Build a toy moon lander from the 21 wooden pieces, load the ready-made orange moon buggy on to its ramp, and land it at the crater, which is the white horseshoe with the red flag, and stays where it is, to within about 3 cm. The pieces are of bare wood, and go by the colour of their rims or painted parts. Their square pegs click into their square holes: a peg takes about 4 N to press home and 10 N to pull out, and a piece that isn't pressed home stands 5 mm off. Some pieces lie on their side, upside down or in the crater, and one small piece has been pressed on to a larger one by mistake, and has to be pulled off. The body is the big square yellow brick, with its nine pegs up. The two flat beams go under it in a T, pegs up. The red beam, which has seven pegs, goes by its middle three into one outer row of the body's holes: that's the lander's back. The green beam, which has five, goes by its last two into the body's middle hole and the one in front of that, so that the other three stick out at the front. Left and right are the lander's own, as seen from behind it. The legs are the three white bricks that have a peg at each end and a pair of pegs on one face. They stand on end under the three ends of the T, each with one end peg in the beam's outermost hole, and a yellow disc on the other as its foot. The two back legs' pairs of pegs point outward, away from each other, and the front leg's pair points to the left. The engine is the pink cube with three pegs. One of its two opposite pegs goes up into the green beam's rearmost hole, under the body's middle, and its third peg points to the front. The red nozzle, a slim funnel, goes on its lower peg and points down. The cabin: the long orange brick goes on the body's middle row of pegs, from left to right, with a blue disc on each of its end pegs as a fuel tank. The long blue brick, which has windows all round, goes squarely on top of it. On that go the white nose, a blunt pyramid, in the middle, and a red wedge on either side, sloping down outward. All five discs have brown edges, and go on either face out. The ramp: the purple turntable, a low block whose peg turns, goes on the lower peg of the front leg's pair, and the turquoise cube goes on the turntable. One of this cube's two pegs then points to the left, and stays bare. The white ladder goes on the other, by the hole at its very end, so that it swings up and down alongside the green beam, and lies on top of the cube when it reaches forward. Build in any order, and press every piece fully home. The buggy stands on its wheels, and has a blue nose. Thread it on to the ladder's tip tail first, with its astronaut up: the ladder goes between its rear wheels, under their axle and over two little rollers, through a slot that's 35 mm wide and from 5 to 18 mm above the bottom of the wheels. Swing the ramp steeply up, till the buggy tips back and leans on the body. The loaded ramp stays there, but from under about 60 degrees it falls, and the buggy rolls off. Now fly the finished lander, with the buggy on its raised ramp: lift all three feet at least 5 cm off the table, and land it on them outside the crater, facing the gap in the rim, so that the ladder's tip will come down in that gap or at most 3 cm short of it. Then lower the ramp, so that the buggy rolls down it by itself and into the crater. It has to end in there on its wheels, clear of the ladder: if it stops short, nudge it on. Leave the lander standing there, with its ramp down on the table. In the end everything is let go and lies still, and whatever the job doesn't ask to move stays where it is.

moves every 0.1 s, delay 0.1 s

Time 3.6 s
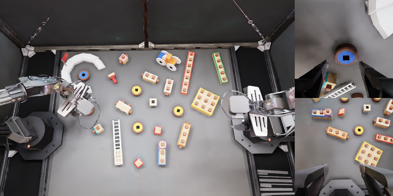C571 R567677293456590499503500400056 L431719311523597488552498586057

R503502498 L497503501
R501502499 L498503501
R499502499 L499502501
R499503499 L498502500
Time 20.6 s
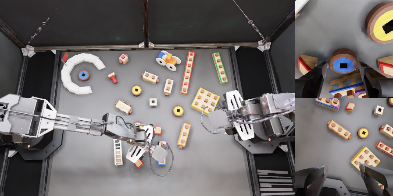C571 R559683292472596500530509405056 L498726270523597489549498587055

R479512496507484493500 L493463509500498497500
R480511495506484494500 L489457509500496497500
R485507495505487496500 L491461508500496497500
R488507496504489496500 L487462509500495497500
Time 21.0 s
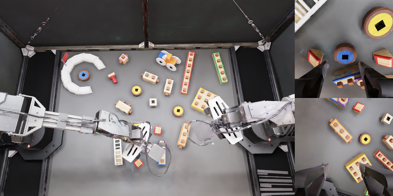C571 R553688291481598504548513413056 L495717271525596489548498588055

R486507495504488496500 L484461510500494497500
R486507495504488496500 L483461511500494497500
R486508494504488496500 L481462511500494497500
R486509494504488495500 L478462511500493497500
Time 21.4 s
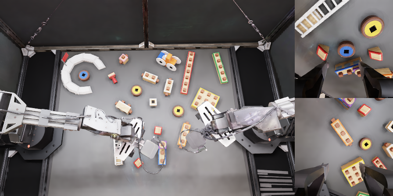C571 R548692290487599507560513421056 L489706272527596490544497590055

R487509495504488495500 L478463511500493497500
R486510495504488496500 L475465511499493497500
R487510494503487496500 L473467511499493497500
R488510493503488496500 L473469512500492497500
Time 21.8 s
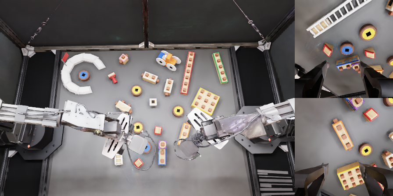C571 R544697289493599510571512431056 L480695274529595491537497593055

R488510493503487496500 L471470512500492497500
R488511493504487495500 L468473511500492498500
R488510493503488496500 L470474511500492497500
R488511493503488496500 L468477511500492497500
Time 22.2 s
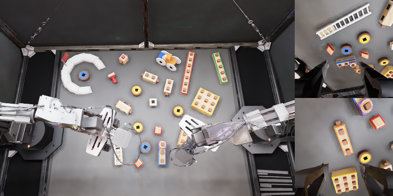C571 R541703287499599514581509442056 L470685276532594493530497595055

R489512494503487495500 L466479512500491498500
R489512493503487495500 L467480511500492498500
R490512493503487495500 L466483512499491498500
R490513492502487496500 L464484513499491498500
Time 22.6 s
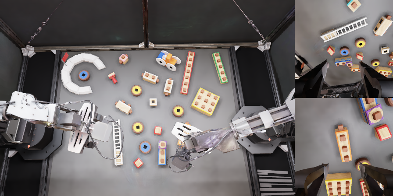C571 R537709286504598518589504454056 L458677279535593495521497598055

R491512493502488496500 L465486512500491498500
R494516496502491496500 L465489511500490498500
R498518498502493497500 L465493511499490498500
R500517499501494498500 L468494510500492498500
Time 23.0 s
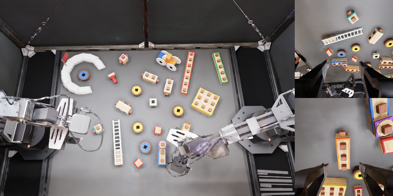C571 R535716284509597521594499465056 L445673281539592498511498599055

R503513500501495498500 L477497509500493499500
R503505499501496499500 L482499507500494500500
R502499498 L484500507500495500500
R503497498 L486500507500495500500
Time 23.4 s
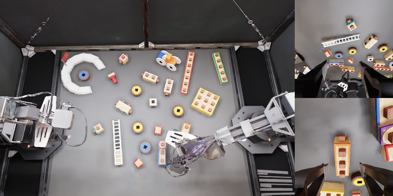C571 R535721285509597523595498469056 L436671283541591500504498600055

R503496498 L488501506500495500500
R502496499 L490502505500496500500
R503496498 L492501505500496500500
R502496498 L493501505500496501500
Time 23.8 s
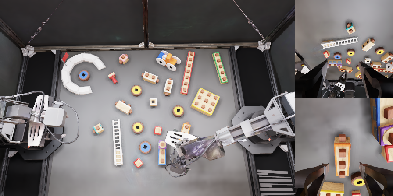C571 R535721285509597523595498469056 L432671284542591501501499600055

R502496499 L493501505501496500500
R502496499 L492501505500496500500
R503496499 L496501504
R502496499 L499502503
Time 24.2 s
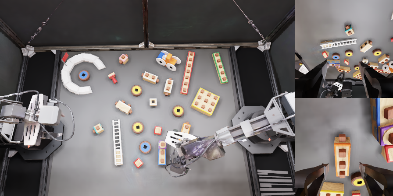C571 R535721285509597523595498469056 L429670284543590502498499600055

R502496499 L501502503
R502496498 L501502503
R503496498 L501501502
R502496498 L502501503
R503496499 L501501503
R503496499 L502501502
R502496498 L502502503
R502496499 L501501502
R503496498 L501501502
R503496498 L502501502
R502496499 L501501502
R502496499 L501502502
R502496499 L502502502
R503496498 L502501502
R502496498 L502502503
R503503502500499500500 L502502502
R503509504500500500500 L501502503
R503507505 L502501502
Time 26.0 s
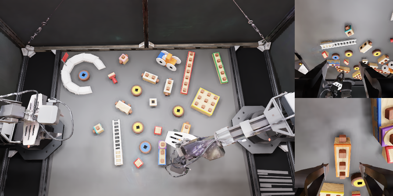C571 R535723285509597523595498469056 L428671285543590502497499600055

R503507505 L501501503
R504507506 L502502502
R503507505 L502501502
R503503504 L502502502
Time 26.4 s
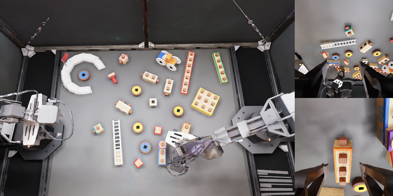C571 R535727286509597523595498469056 L428671285543590502497499600055

R502503503 L501502502
R503503503 L502501502
R503504504 L502501502
R503504505 L501501502
